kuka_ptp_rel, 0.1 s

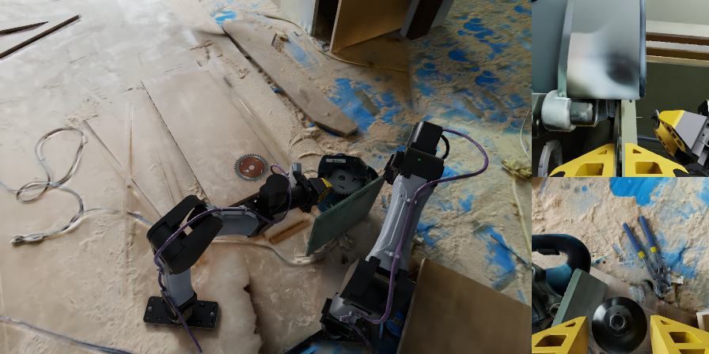R joints -22 86 98 -69 5 6, 325 -355 270, 47 -28 -84, -50 -87 1, 35. L joints -43 102 50 48 19 -93, 328 -171 199, 47 -88 -7, 11 -3 99, 2. Camera -166 -29 956, 56 4 -83, 8 -100 1

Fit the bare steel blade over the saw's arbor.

R: GRIP(30.5)
L: PTP_REL {A1 -0.14, A2 0.23, A3 -0.09, A4 0.57, A5 -0.20, A6 0.26}
L: GRIP(0.0)
